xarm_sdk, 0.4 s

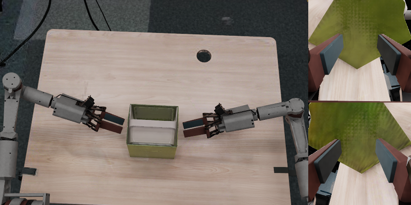R 466 -98 79, -19 96 -20, 71 -1 -71, 49. L 469 102 84, -23 -95 -22, -71 1 70, 49. Camera 64 -17 1205, 39 2 -92, 4 -100 0
right.set_servo_cartesian([466.1, -98.1, 78.8, -106.0, -42.5, 21.9])
right.set_gripper_position(528)
left.set_servo_cartesian([468.6, 102.2, 84.5, 107.6, -42.4, -25.6])
left.set_gripper_position(534)

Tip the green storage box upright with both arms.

right.set_servo_cartesian([466.7, -94.6, 80.8, -106.2, -42.7, 22.0])
right.set_gripper_position(544)
left.set_servo_cartesian([469.3, 96.9, 83.5, 106.7, -42.6, -25.0])
left.set_gripper_position(542)
